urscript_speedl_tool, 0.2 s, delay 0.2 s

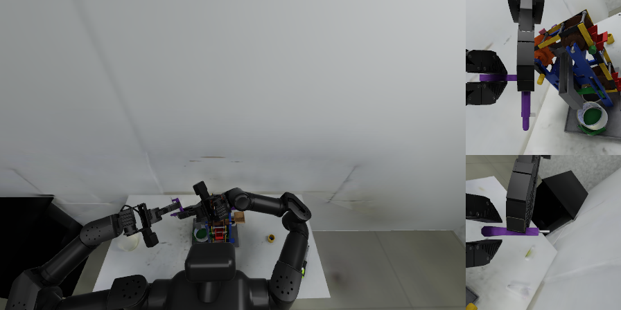R -232 920 438, -79 60 14, 47 44 77, 28. L -249 877 458, 53 55 65, -79 60 13, 11. Camera 1232, 2 74 67, 100 -2 0

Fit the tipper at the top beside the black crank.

speedl(in_tool([0.003, 0.000, -0.002, 0.00, 0.00, 0.00]), a=5) # right
rq_move(190) # right
speedl(in_tool([0.000, 0.000, 0.000, 0.00, 0.00, 0.00]), a=5) # left
rq_move(255) # left
